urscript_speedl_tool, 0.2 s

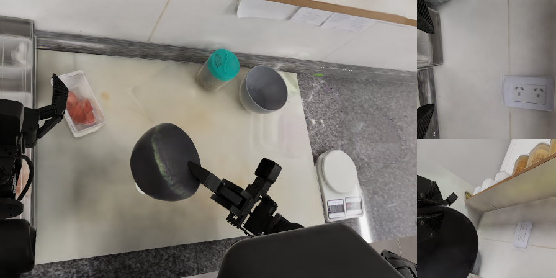R 255 663 162, -86 -36 36, -18 88 44, 8. L -63 686 333, 1 24 97, 100 -1 -1, 95. Camera 894, 39 87 29, 91 -41 0

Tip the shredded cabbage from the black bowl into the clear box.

speedl(in_tool([0.021, -0.041, 0.015, 0.00, 0.00, 0.00]), a=5) # right
rq_move(255) # right
speedl(in_tool([0.000, 0.000, 0.000, 0.00, 0.00, 0.00]), a=5) # left
rq_move(0) # left
